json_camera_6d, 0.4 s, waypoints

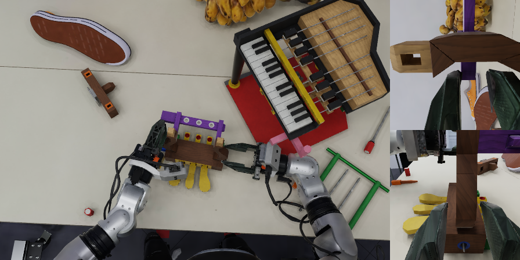R 74 57 888, -98 -18 6, 19 -94 30, 32. L -71 -11 858, 36 -88 29, 0 31 95, 23. Camera 933, 0 -31 -95
{"right": {"position": [0.074, 0.057, 0.888], "rotation": [-0.007, -0.307, -0.952, 0.187, -0.935, 0.300], "gripper": 0.032}, "left": {"position": [-0.071, -0.011, 0.858], "rotation": [0.931, 0.347, -0.110, -0.005, 0.314, 0.949], "gripper": 0.023}}

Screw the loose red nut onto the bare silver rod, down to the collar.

{"right": {"position": [0.120, 0.084, 0.885], "rotation": [-0.107, -0.238, -0.965, 0.142, -0.965, 0.222], "gripper": 0.032}, "left": {"position": [-0.104, 0.013, 0.850], "rotation": [0.947, 0.288, -0.145, 0.009, 0.425, 0.905], "gripper": 0.026}}
